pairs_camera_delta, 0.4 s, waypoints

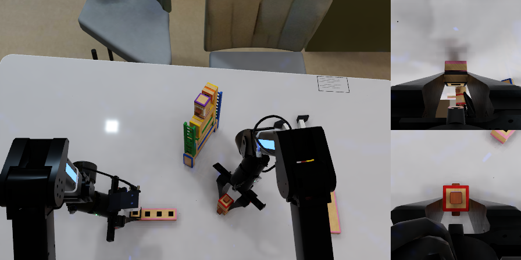R 85 205 1029, -37 74 56, -69 -63 36, 31. L -165 228 1010, 65 35 68, -2 -88 48, 31. Camera 1023, 1 -50 -86

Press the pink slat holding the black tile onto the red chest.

R: position x=+1 y=+2 z=+1 rotation rx=+0.0 ry=+0.3 rz=-0.4 grip=-31 | L: position x=+9 y=+1 z=-1 rotation rx=-0.2 ry=+4.8 rz=-0.9 grip=-31
